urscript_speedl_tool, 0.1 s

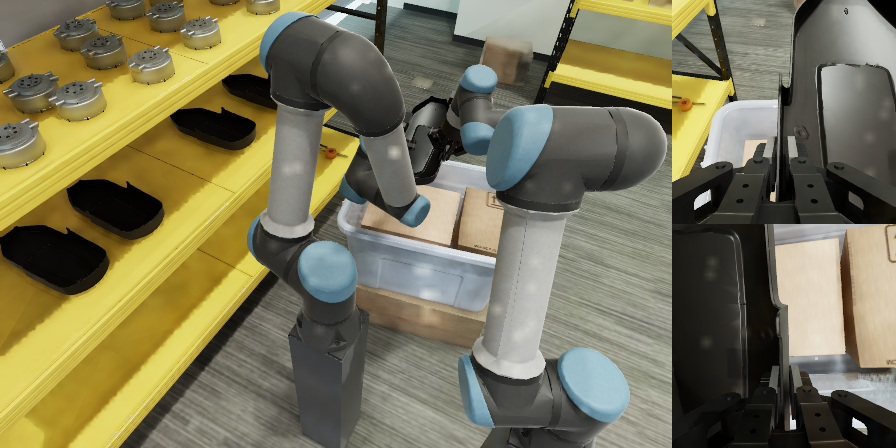R 298 810 1026, -7 96 28, 92 17 -34, 6. L 173 806 1078, 29 59 75, 94 -2 -35, 6. Camera 952, 0 73 69, 100 0 0

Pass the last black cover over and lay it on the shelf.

speedl(in_tool([-0.001, 0.006, 0.002, 0.00, 0.00, 0.00]), a=5) # right
rq_move(242) # right
speedl(in_tool([0.012, -0.005, -0.002, 0.00, 0.04, -0.01]), a=5) # left
rq_move(255) # left
